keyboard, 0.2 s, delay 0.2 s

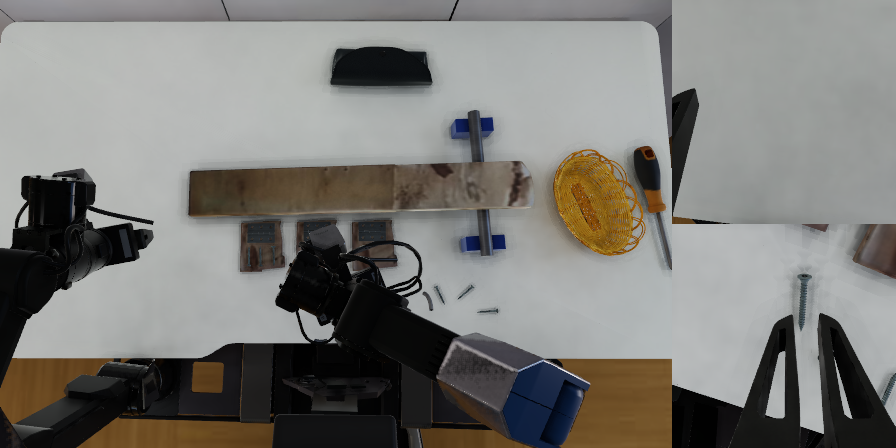R 9 782 15, -9 98 20, 92 1 38, 12. L -324 720 79, -4 97 25, 98 0 18, 94. Camera 840, 0 99 14, 100 0 0

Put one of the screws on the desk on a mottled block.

R> d1 f14 s1 x1
